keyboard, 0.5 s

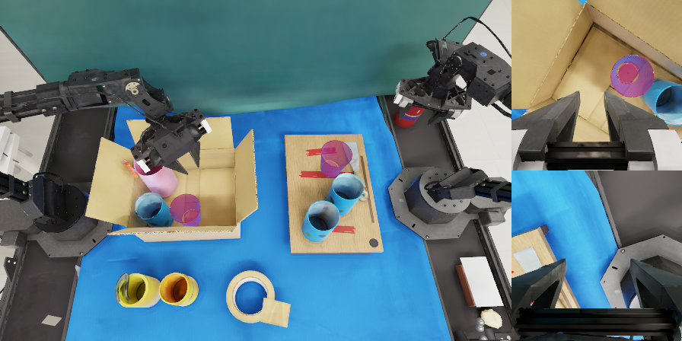R 385 634 464, 2 100 9, 95 0 -30, 59. L -145 580 302, 29 92 -28, -82 9 -57, 22. Camera 817, -1 89 45, 100 1 0

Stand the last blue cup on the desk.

L> a69 f51 s22 i2 e8 j2
